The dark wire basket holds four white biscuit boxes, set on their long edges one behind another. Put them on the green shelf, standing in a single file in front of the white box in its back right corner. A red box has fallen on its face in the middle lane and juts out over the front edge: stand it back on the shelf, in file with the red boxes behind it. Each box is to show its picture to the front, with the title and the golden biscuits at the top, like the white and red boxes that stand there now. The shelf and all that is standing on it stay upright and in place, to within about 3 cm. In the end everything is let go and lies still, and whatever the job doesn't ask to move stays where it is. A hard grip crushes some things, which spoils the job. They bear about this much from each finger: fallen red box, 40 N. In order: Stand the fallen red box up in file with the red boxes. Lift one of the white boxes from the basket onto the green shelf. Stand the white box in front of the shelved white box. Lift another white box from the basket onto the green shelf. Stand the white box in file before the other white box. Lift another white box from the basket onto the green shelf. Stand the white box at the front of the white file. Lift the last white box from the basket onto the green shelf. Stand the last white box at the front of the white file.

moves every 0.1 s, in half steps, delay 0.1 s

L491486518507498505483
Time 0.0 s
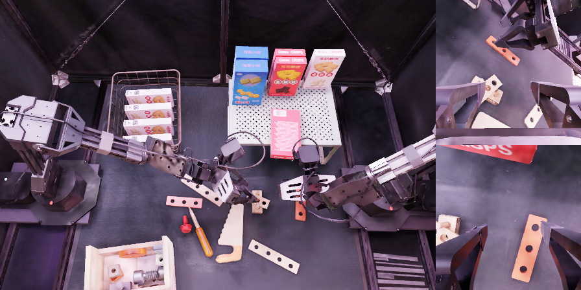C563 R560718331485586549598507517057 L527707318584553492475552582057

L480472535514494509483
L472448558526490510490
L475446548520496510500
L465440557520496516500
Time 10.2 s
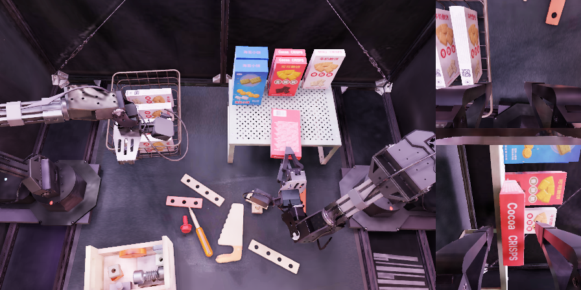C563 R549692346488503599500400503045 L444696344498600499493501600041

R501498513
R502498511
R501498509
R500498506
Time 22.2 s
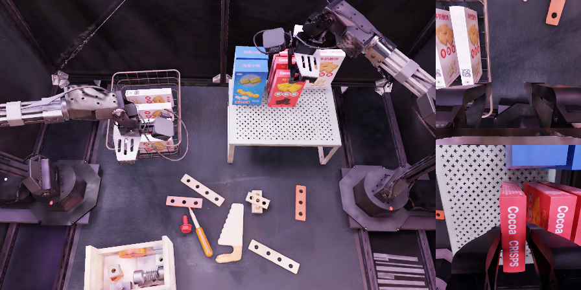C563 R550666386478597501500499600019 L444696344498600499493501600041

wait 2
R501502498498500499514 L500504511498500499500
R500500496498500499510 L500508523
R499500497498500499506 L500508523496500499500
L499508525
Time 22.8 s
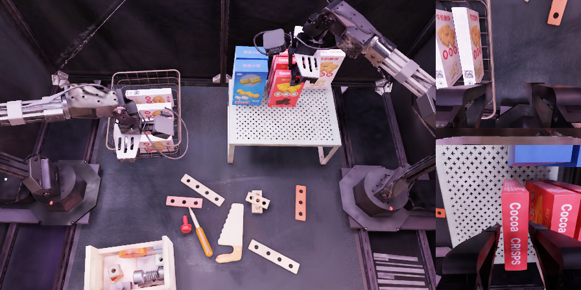C563 R551667386479598500500500600029 L444697346499600498493502600041

R497498501 L501510526496500500500
R497496501 L500510522
R497484503 L502508524496498500500
R496472500 L505506527
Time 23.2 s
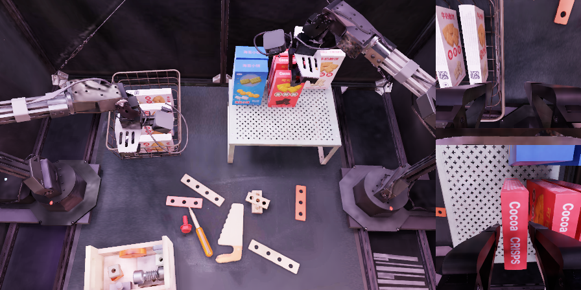C563 R551667386479598499500501600029 L443699349498600496493504600041

R496472500 L503504525
R495468502 L505504526497498497500
R496464505 L504506529
R495468502 L505504526496500499500
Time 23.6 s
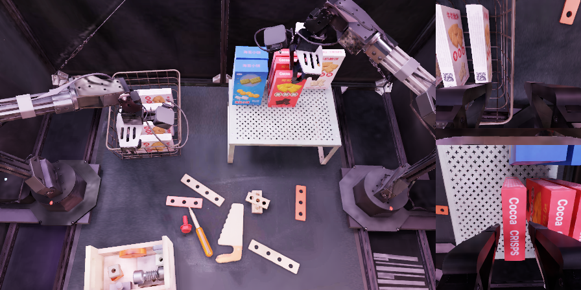C563 R551663385480598499500501600029 L443700353498600494493506600041

R495468502 L505506526
R496466500 L505510527496500499500
R497470501 L506508524
R501472496502502505500 L504510523497498497500
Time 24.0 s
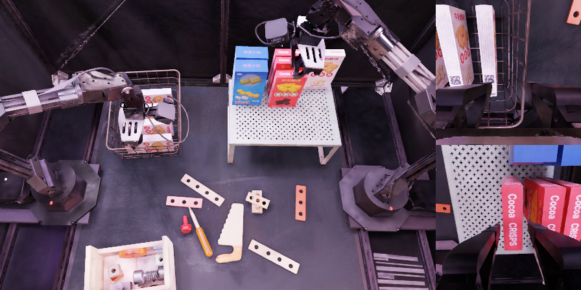C563 R551658385480598499500501600029 L443702357498600492494508599041

R506472489503500510500 L506512524
R504474489503500510500 L505510521
R515480484502502511500 L505514521496498499500
R519490479501502513500 L503518520
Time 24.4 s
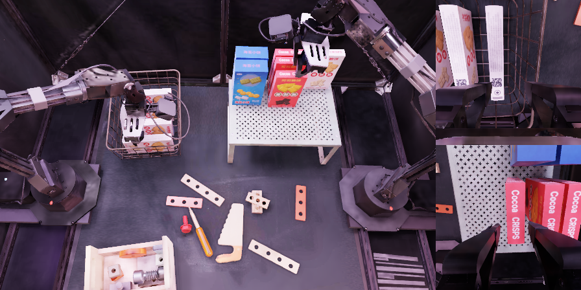C563 R552655384477597499500501600029 L444704360499599490493510599041

R515490482502500511500 L504514519
R515490482501500513500 L505516515
R517494479501500513500 L506522513
R515494482500500511500 L502518511
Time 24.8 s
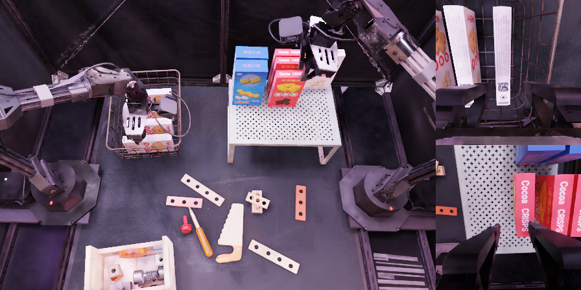C563 R555655380470595499501501600029 L444708363499599489493511599041

R514492480499498513500 L499522508
R516494476501498513500 L497530503496500500500
R513494483502500511500 L495526502
R513494482502500511500 L495526502
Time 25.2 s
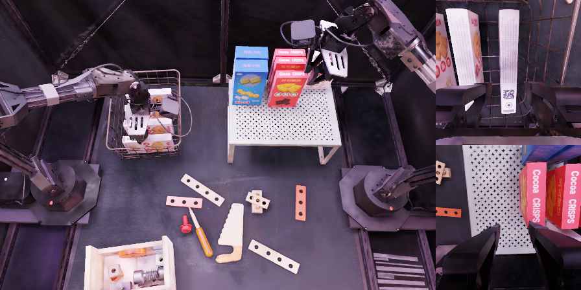C563 R558654377465594499501501600029 L445711365500599489493511599041

R517498479499500513500 L494532498
R513498483500500511500 L494526498
R515498484499500513500 L494528498
R514498480499500513500 L496530499
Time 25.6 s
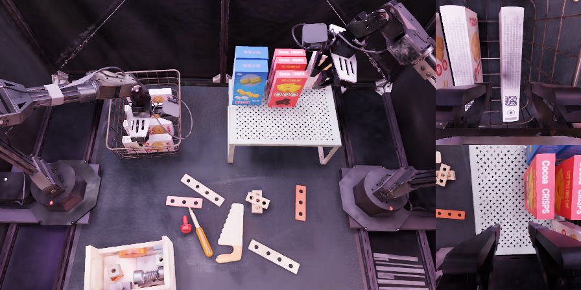C563 R561654373459591499501501600029 L445716365500599488493512599041

R513498483500500511500 L496526499
R513498483500500511528 L493526497
R514500480499500513528 L495530496
R513500483500500511517 L495526496
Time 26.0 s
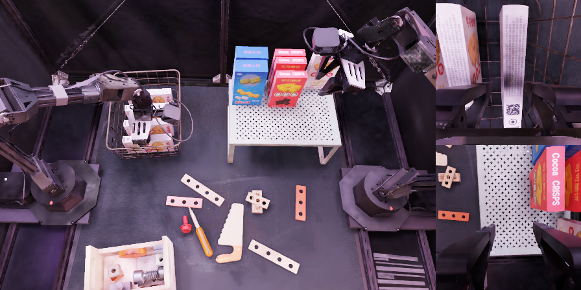C563 R564654370453588499501501600054 L445720365500599488493512599041

R513500483499500513500 L494514498
R512502479499500513500 L494506498
R510500485498500510500 L494504498
R510502485498500510500 L493506497
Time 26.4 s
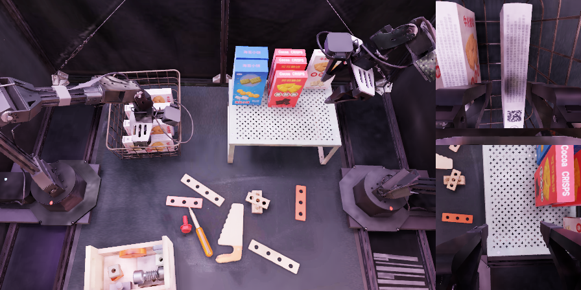C563 R567654367448585500501501600056 L445722365500599488493512599041

R510504485498500510500 L493502495
R512504485498500510500 L494502498
R510502485498500510500 L496500499500500500460
R509502486498500510500 L498500499500500500460
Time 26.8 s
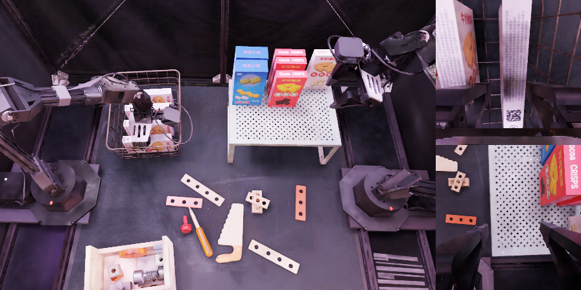C563 R569654364444583499501501600056 L444722365499599488493512599033

R508502486498500510500 L500498500501500498474
R507504488499500508500 L500498500500500500479
R506504489497500507500 L502498501501500498480
R505502491498500506500 L500498500500500500480
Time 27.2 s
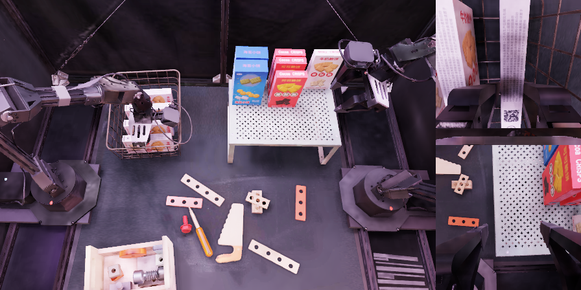C563 R571654361440580500501501600056 L444722365499599488493512599021

R505502493498500506500
R503504493498498506500
R502502494498500506500
R501502496
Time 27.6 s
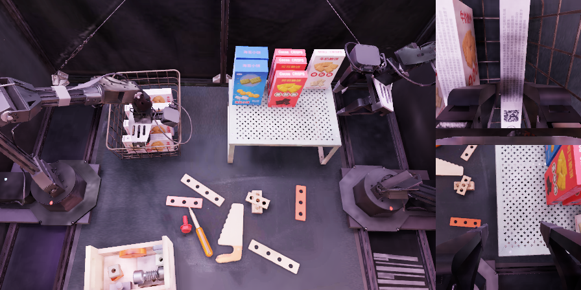C563 R573654359437578500501501600056 L444722365499599488493512599021

R501502496496500505500
R501504496
R501504496496498505500
R500502496
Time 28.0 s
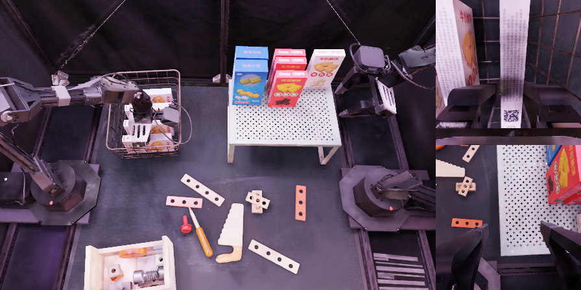C563 R574655358436577500501501600056 L444722365499599488493512599021

R501504496499500504500
R501502496498500506500
R501504496
R501504496
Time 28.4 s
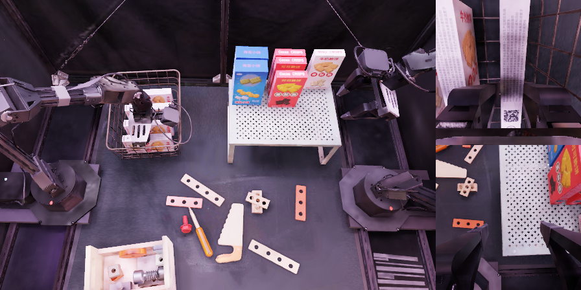C563 R574655357435576500501501600056 L444722365499599488493512599021

R501504496496500505500
hold
hold
R497502503
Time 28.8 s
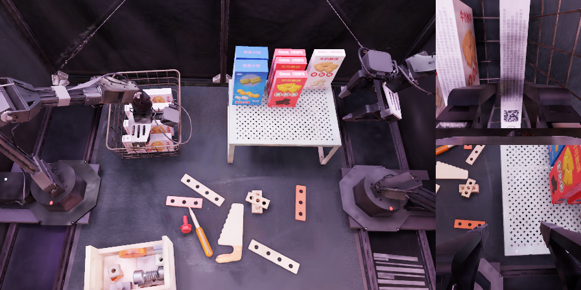C563 R575655356433574500502501600056 L444722365499599488493512599021

R497502503
R499502504
hold
hold
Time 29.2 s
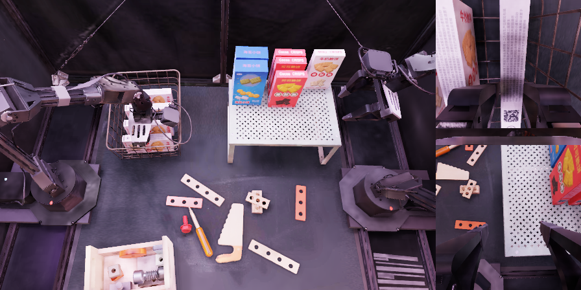C563 R575655356433574499501502600056 L444722365499599488493512599020

hold
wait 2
L504474501
L506448502
L506410502
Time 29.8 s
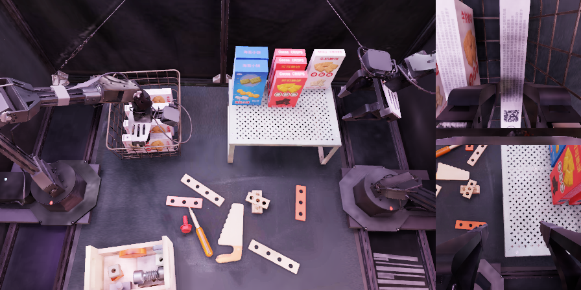C563 R575655356433574499501502600056 L444719365499599487493513599020

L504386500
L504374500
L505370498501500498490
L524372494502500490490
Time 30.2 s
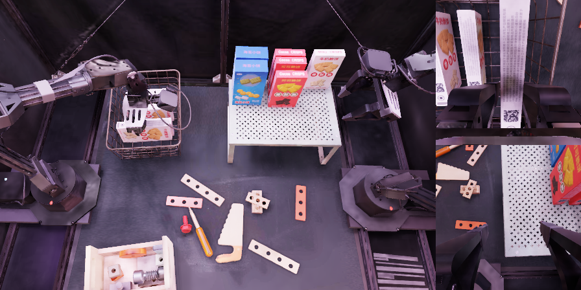C563 R575655356433574499501502600056 L445698366500599488493512599020

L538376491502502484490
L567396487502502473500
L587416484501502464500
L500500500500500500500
